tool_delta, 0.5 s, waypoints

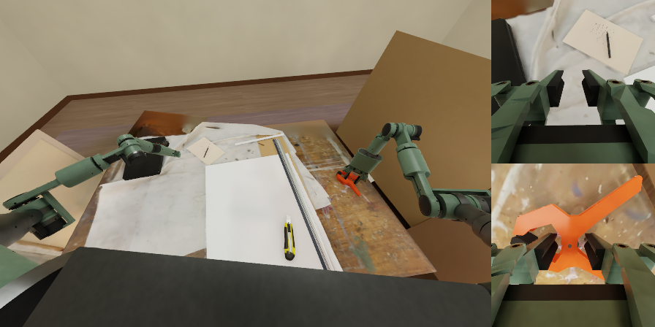R 547 759 525, 0 100 0, 77 0 -64, 40. L -416 664 647, 10 82 57, 98 1 -18, 27. Base. Head 5 50. Camera 778, -2 76 65, 100 3 0

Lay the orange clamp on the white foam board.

R500500500500500500503 L495490494500500500501 B500500501 E500499
